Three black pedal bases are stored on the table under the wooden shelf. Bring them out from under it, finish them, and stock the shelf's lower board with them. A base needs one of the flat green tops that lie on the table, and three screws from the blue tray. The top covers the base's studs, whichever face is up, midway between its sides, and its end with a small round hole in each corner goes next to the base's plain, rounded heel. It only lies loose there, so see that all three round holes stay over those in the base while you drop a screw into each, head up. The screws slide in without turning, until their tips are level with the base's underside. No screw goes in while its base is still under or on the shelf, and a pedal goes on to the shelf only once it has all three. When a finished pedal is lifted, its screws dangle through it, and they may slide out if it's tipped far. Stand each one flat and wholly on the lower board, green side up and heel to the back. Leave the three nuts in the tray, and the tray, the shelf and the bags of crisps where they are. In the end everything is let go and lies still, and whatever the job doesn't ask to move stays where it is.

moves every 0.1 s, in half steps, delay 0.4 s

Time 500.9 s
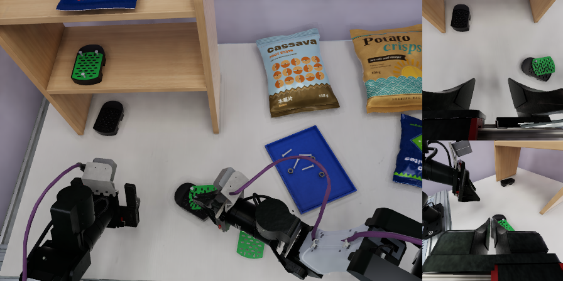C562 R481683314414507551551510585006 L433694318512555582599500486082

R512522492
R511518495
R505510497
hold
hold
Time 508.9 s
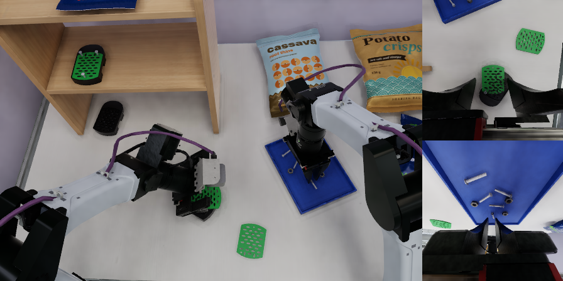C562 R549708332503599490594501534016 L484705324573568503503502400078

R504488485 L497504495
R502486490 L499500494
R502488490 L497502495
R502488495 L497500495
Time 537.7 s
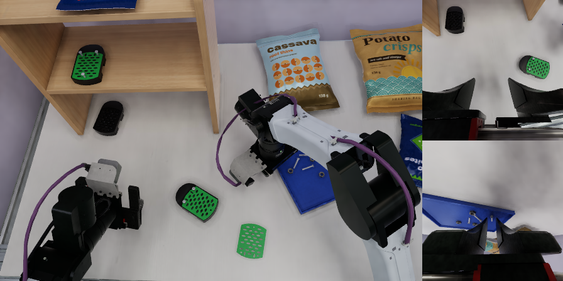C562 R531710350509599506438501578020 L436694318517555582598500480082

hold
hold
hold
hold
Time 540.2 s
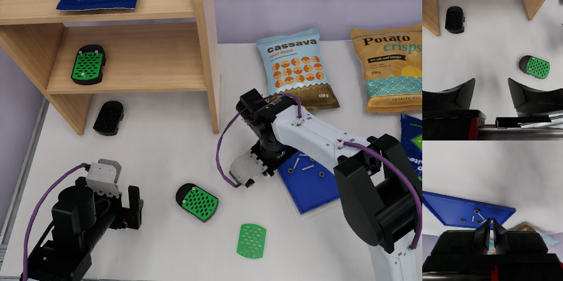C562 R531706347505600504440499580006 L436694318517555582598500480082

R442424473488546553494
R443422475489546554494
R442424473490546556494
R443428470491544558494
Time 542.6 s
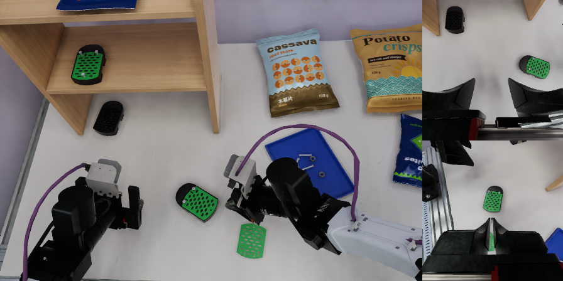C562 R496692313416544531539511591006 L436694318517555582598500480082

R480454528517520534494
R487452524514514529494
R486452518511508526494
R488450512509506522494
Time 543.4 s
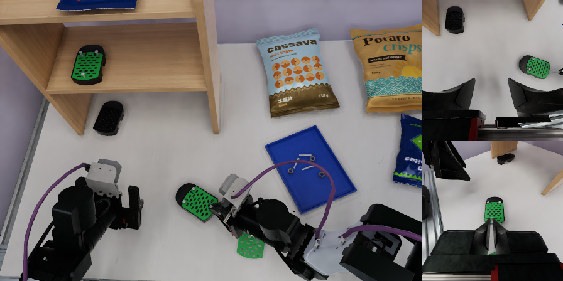C562 R488698313418525551554508584006 L436694318517555582598500480082

R486464507505502515494
R486464507505502515494
R484458508506502517494
R485452510509502518494
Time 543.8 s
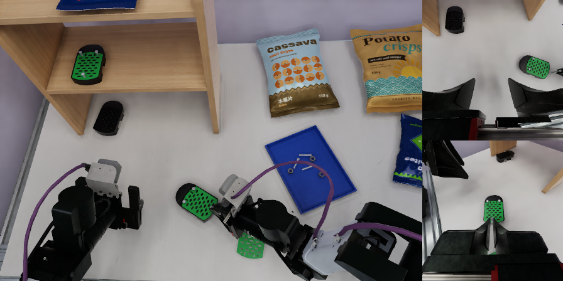C562 R488699313418526551555508583006 L436694318517555582598500480082

R483446511509502518494
R483444511510502520494
R483444511510502520494
R483444511510502520494
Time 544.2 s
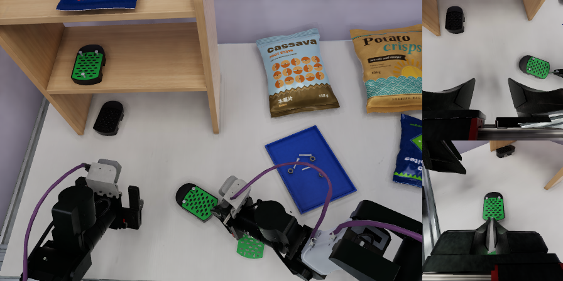C562 R489702313419529551555508583006 L436694318517555582598500480082

R483446511509502518494
R484450508508502516494
R487456506507500514494
R491464504505500511494
R495476503504500507494
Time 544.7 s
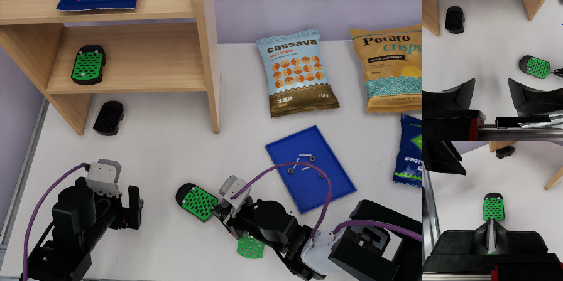C562 R488701313419528551555509583006 L436694318517555582598500480082

R498490501
hold
R502506499
R502506499
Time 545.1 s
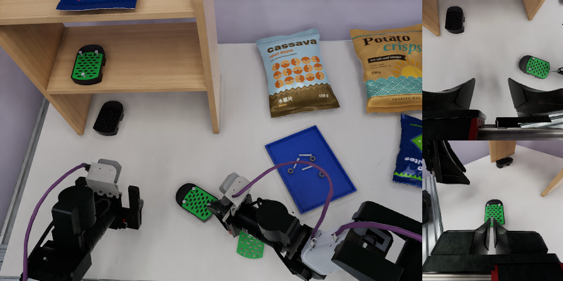C562 R486696314418521553555510583006 L436694318517555582598500480082

R502506499
R502506499
R502506499
R502506499
R502506499
R502506499
R502506499
R502496499505500497494
R503488501512500497494
R504486500517500494494
R504488500520500490494
R506500499514500488494
R506512499507500488494
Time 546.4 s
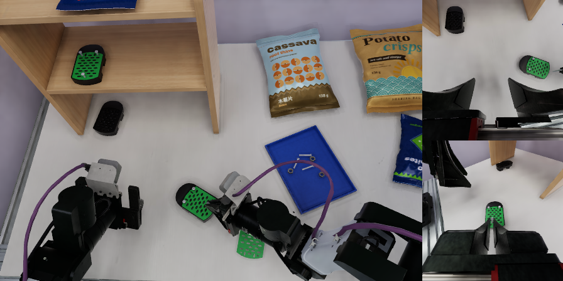C562 R486695314417519553555510583006 L436694318517555582598500480082

R507520501502500486494
R506516499501500488494
R504510500501500493494
hold
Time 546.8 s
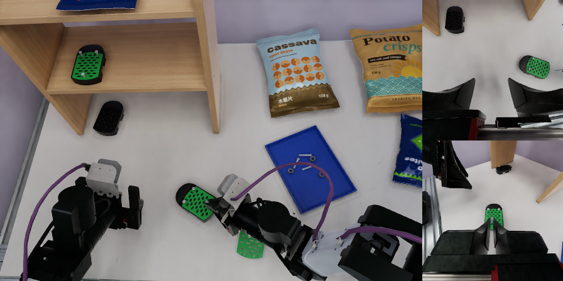C562 R486693314418518554555504583006 L436694318517555582598500480082

hold
hold
hold
R499496503
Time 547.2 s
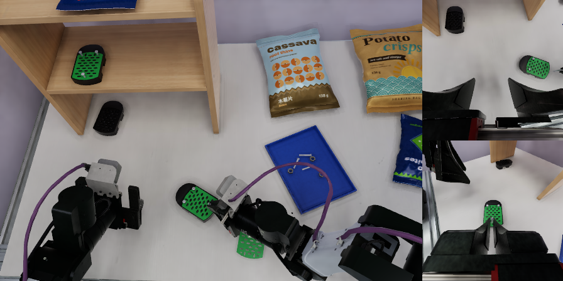C562 R487695314418522553555502583006 L436694318517555582598500480082

hold
hold
hold
hold
hold
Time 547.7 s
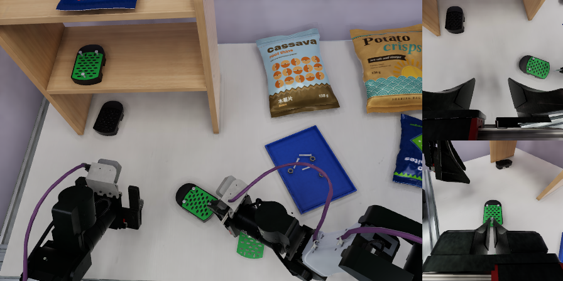C562 R487695314418522553555501584006 L436694318517555582598500480082

hold
R498506501
R498514501499500498494
R498516501498500496494
R500522500
R500526500497500495494
R503532496495500494494
R503536496495500494494
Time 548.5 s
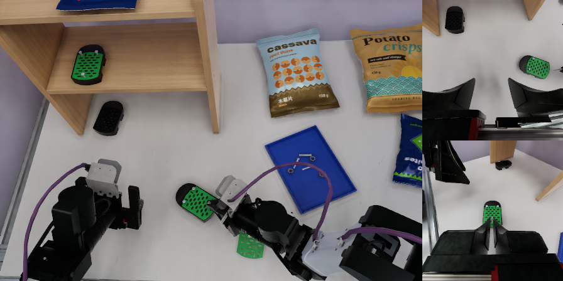C562 R487695314419522554555500583006 L436694318517555582598500480082

R503538496494500492494
R503538496494500492494
R501536497494500492494
R499536498495500494494
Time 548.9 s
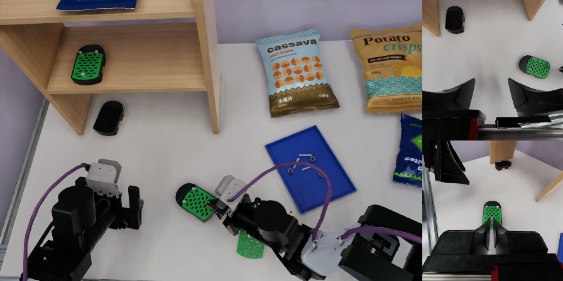C562 R487695315419522554555500583006 L436694318517555582598500480082

R502540499494500492494
R501540497494500492494
R501536497495500494494
R502532499495500494494
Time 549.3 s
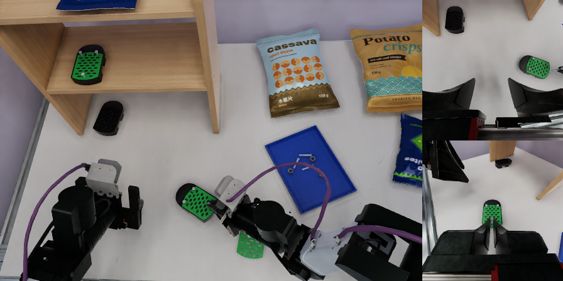C562 R487696315419523554555500583006 L436694318517555582598500480082

R504530498495500494494
R503526496496500495494
R503526496496500495494
R504526498496500495494
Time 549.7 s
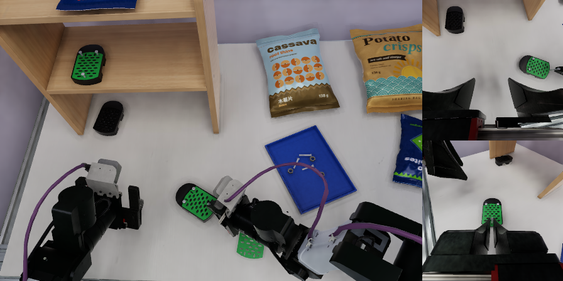C562 R486698315419525554555500583006 L436694318517555582598500480082

R503526496496500495494
R503522496
R502512499
R502510499
R501508497
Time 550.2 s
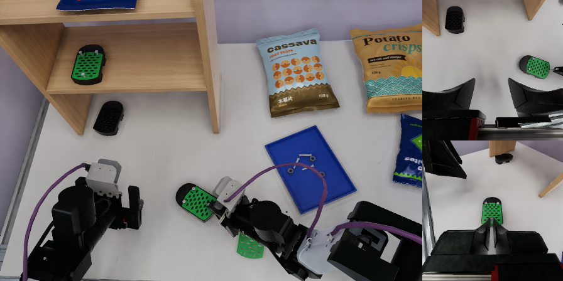C562 R487700315420526553555500583006 L436694318517555582598500480082

R503508496
R502502499
R502502499
hold
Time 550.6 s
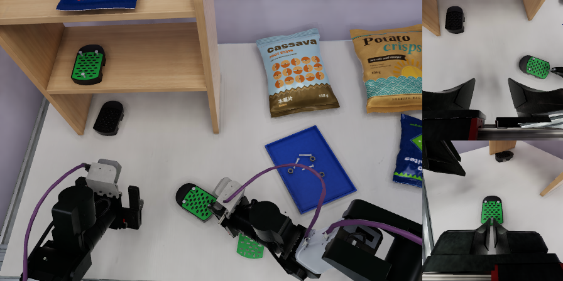C562 R486701315420527553555500583006 L436694318517555582598500480082

hold
hold
R502502499
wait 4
R504506498
R503510496498500496494
R504510498
R504510498
R503510496
R503510496
R504510498
R504510498
R504510498
R503510496
R504510498
R504510498
R504510498
R504510498
R504508498
R502510499
R500510500
R498510501
R496510502
R496510502
R496510502
R496510502
R496510502
R496510502
R496510502
R496510502
R496510502
R496510502
R498510501
R498510501
R498510501
R498510501
R488484508503500505494
R478458513509500513494
R473440518514500520494
R468424520517498525494
R464404522522498531494
R462390523524498535494
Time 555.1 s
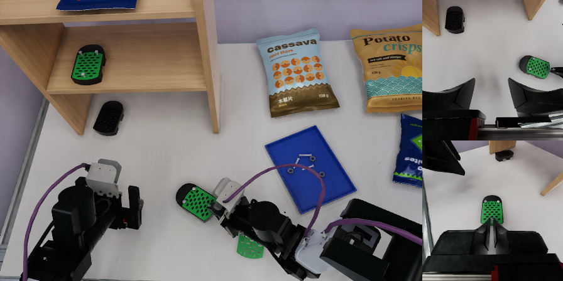C562 R486702315420527553556500583006 L436694318517555582598500480082

R466384521524498535494
R469380519525498537494
R470374517525498537494
R474366515526498539494
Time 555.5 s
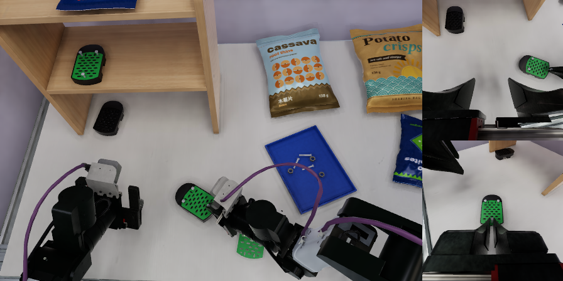C562 R485702315420528553556500583006 L436694318517555582598500480082

R478366513525498537494
R481368511524498535494
R486386507519498531494
R493406504516500523494
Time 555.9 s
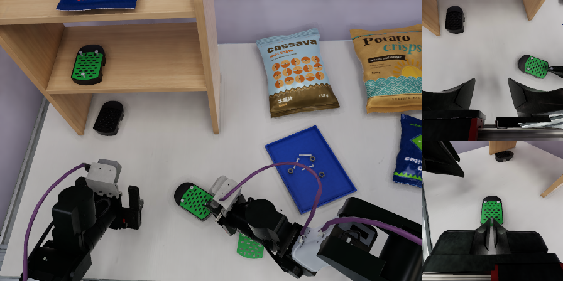C562 R485701316420527554556500583006 L436694318517555582598500480082

R499434498510500515494
R505454496507500510494
R503456496508500512494
R506452495509500513494
